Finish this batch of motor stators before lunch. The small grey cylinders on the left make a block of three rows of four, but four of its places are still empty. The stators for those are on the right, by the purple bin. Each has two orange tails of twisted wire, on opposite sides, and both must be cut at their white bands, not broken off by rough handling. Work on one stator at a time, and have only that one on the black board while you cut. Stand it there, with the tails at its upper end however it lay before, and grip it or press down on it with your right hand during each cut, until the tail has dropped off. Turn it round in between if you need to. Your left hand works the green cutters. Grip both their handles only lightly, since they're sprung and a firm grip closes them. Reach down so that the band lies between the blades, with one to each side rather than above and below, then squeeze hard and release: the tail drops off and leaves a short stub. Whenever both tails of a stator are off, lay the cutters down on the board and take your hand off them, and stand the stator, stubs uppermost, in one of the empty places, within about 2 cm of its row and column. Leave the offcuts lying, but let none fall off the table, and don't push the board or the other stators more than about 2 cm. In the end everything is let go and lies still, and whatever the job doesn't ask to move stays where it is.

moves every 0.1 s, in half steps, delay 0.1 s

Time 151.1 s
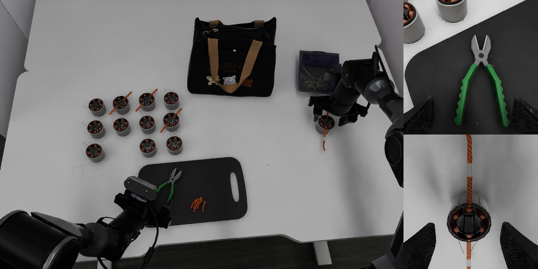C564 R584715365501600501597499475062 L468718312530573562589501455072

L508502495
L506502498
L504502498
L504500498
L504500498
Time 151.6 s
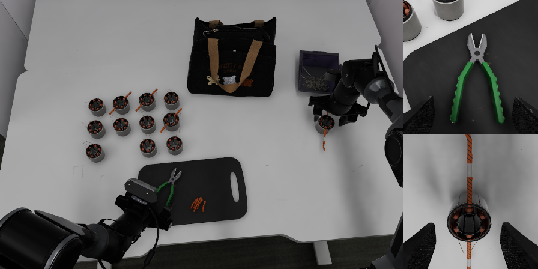C564 R584715365501600501597499475062 L468718312531572562589501454072

hold
hold
hold
hold
hold
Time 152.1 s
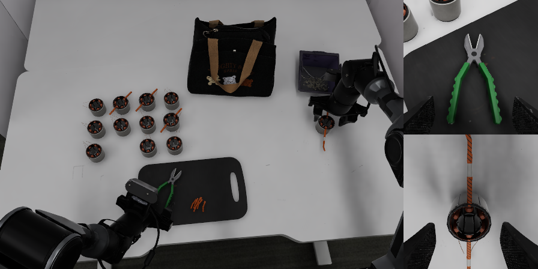C564 R584715365501600501597499475062 L469718311532572561589500453072

R500514500
R500524500
R500530498
R500532500 L500506500
R500532500 L502512500
R500532500 L502516502
R502532500 L502516504
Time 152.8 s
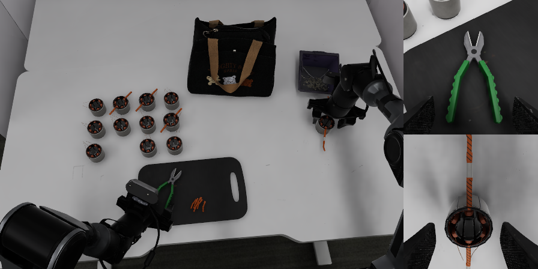C564 R584718364501600501597499475062 L469720311532572561588500453072

R502532498 L504516504
R502530498 L504514504
R502524498 L504508504
R502518498 L504502504
R502516500 L504498504
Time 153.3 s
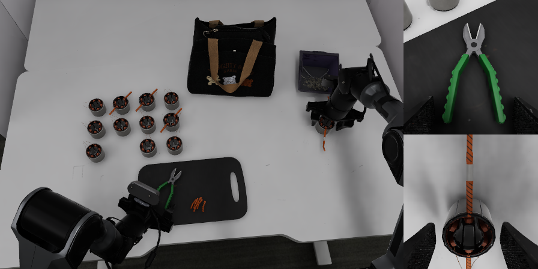C564 R584721364501600501597499475062 L469723311532573561588500453072

R502514500 L502498502
R502514500 L502498502
R502510500 L502498502
R502506500500500502460 L502498502502500500474
R502502500500500502460 L502498502502500500474
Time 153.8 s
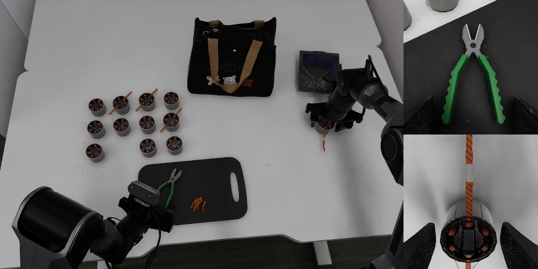C564 R584723364501600501597499475048 L469723311532572561588500453060

R502502500500500502460 L500500502500500500486
R500502500500500502460
R500500500500500502460
R500500500500500500460
hold
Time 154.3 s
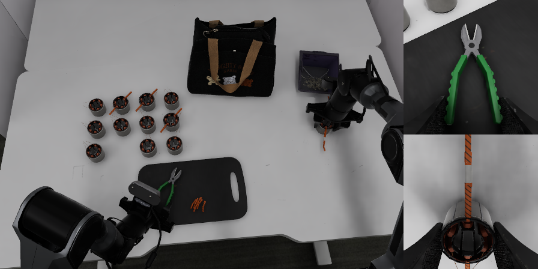C564 R584723364501600501597499475046 L469723311533572561588500453049

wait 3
R500482500 L500486498
R500462500 L502470496
R494436498500496500490 L505448480494504500500
R490408497500492500490 L508432469490504499500
R472414494502476500490 L511432455486508501500
R457434489504464502490 L512436447482510503500
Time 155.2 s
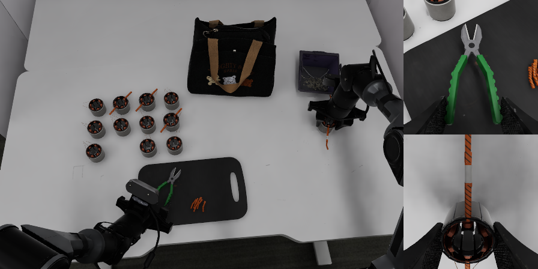C564 R584717363501600498597499477046 L470714308533574558587499451049

R443458480502454502490 L510442443477510506500
R436470473500450500490 L510446441475512510500
R436474471500450500490 L510452441471512516500
R436474471500448500490 L508456442470514522500
R438474471500448502490 L506464446468514526500
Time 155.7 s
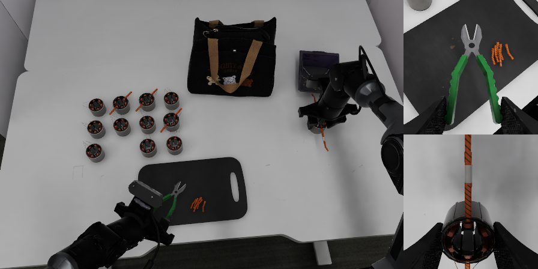C564 R575713359501600498600499508046 L472703297532585541584495445049

R440474471502448502490 L504468450468514528500
R440474471502450502490 L503474454468512532500
R440476471502450500490 L503480456467512534500
R440476473502448502490 L501488466474510530500
R440478473502448502490 L498492474478508524500
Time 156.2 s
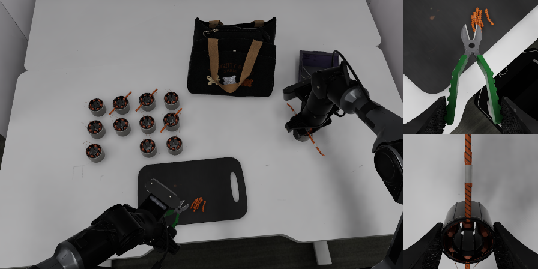C564 R564712353501600496591501542046 L474698288516597518579498438049

R442478476504448502490 L497496484489504515500
R442478474504450502490 L499498492495502508500
R440478473504450502490 L498500496
R440480473504448502490
R440480475504448502490
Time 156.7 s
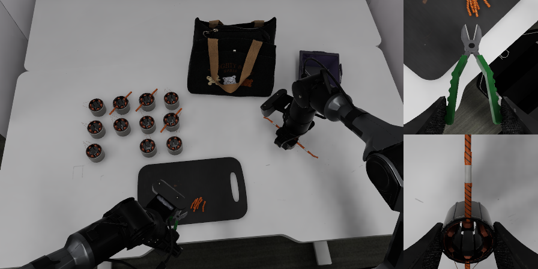C564 R553712348502600495570502571046 L474697286509599511577500437049

R442480476504448502490
R442480476504448502490
R442482476504448504490
R442482474504450504490
R442484474504450504490
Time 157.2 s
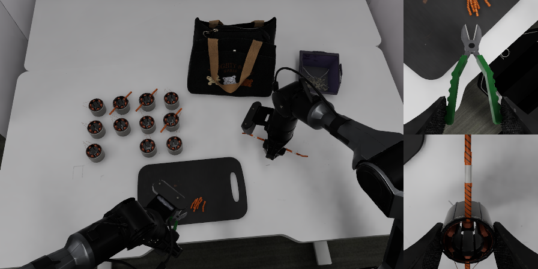C564 R542712342502600495541504591046 L474697286508599511577501436049

R440486473506448502490
R440486473506448502490
R440488473504448502490
R440490475504448504490
R439492477504448504490
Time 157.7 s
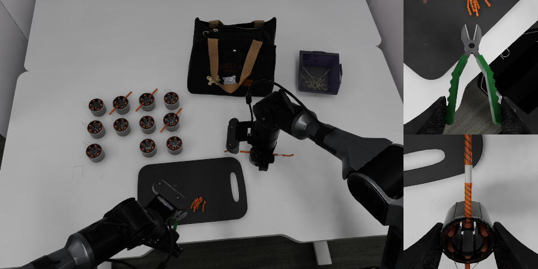C564 R532712336502600496507504600046 L474697286508599511577501436049

R439492477504448504490
R438492477506448504490
R438492475506450504490
R436494475506450504490
R436494475506448504490
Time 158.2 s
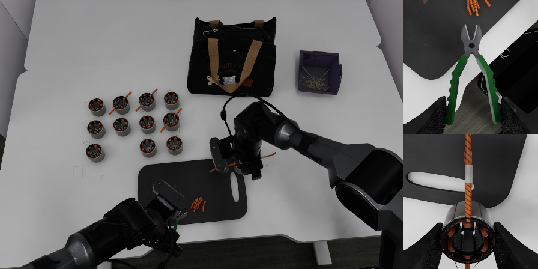C564 R520713330501600497469503595046 L474697286508599511577501436049

R436494475506448504490
R436494475506448504490
R434494475506448504490
R434494473506448504490
R440500475506452504490
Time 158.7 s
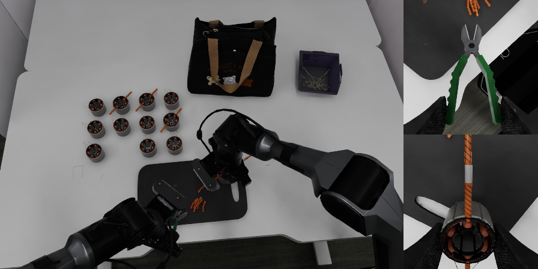C564 R510715325500600498440501580046 L474697286508599511577501436049

R444506476506456504490
R459516485504470504490
R471522492504482504490
R482512499504492502490
R486498499504496502490
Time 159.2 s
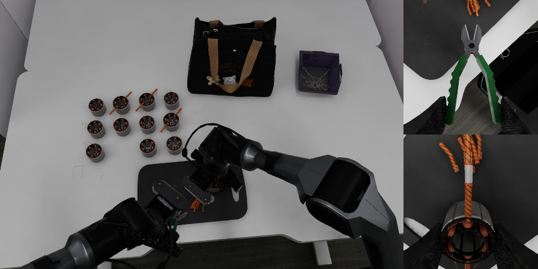C564 R503720322499600499424500565046 L474697286508599511577501436049

R490490495 L509502509
R490488497 L519502519
R492488497 L526504530
R492488497 L528504534
R492488497 L528504534
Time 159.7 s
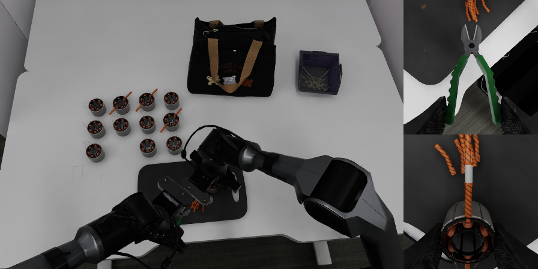C564 R502721322499600500424499564046 L476698288507599510577501436049

R494488500 L524502530
R494490502 L518502525
R496494504 L514502523
R496500504 L514502521
R498506502 L515500519
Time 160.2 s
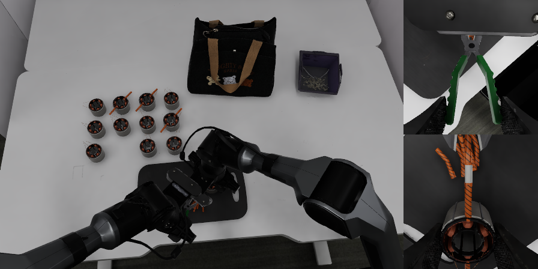C564 R502720321499600500423499564046 L480699293507599510577501436049

R500510502 L515500519
R500510500 L513500517
R502510498 L509500513
R504510498 L505498508
R504510496 L504498506
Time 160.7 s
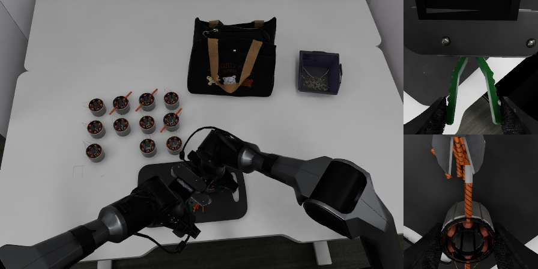C564 R501720322497600501423497564046 L482699295507599510577501436049

R504510496 L502498506
R504510496 L502498506
R504510498 L502500504
R504508498
R502504498
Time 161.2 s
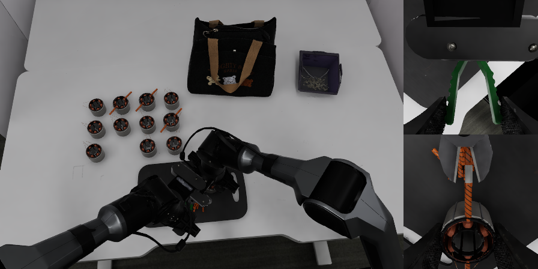C564 R501721321498600501423498564046 L482699296508599511577501436049

hold
hold
hold
R500502500
R500504500
R500508500
R500510500
R500512500
R500516500
R500516500
R500500500
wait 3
L502506500
L502512502
L502518502
L500520502
L498522500
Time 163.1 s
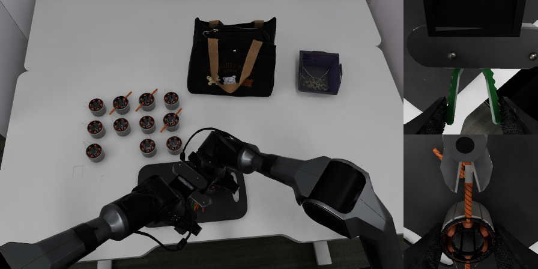C564 R501721321498600501423498564046 L483700297509599512577501436049

L498524498
L496518498
L494512496
L494508496
L494506496
